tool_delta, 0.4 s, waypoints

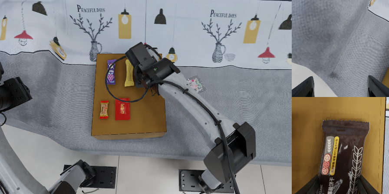R 13 647 313, -3 90 44, 100 0 6, 41. L -382 517 194, -24 87 44, 88 1 47, 60. Camera 806, 0 94 34, 100 0 0

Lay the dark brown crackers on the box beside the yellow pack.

R515501504499509504496 L500500500500500500501
